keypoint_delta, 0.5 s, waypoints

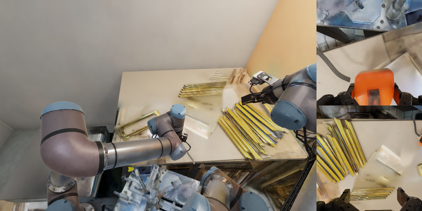R 421 508 457, -2 87 49, -100 0 -3, 88. L 86 858 447, 0 100 0, -96 0 27, 69. Camera 940, -1 75 66, 100 2 0

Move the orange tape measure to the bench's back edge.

L359508598540500495459500504
